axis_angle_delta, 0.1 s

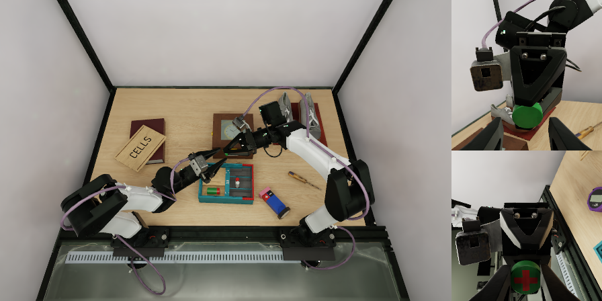R 229 -15 262, -28 94 -21, 29 -13 -95, 23. L 214 11 252, 48 -85 23, -84 -52 -18, 38. Camera -179 -1 961, 50 -1 -86, 0 -100 1

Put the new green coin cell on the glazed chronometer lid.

right position: 0.7 -1.2 -0.1; rotation: -0.95 -0.26 -0.20 1.9; gripper: 0.0
left position: -1.6 2.9 -0.7; rotation: -0.79 -0.58 0.21 0.5; gripper: 3.8
